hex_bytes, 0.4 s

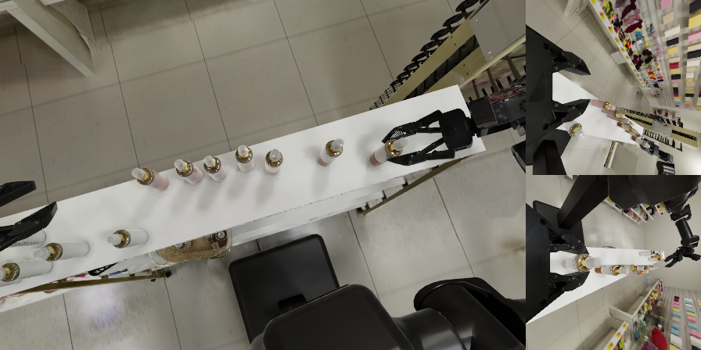R 302 679 185, -79 60 -15, -18 0 98, 41. L -441 590 65, 51 61 60, 76 0 -65, 60. Camera 794, 0 98 18, 100 0 0

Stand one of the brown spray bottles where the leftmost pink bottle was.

891789896800800800FFF80080080080080080067A
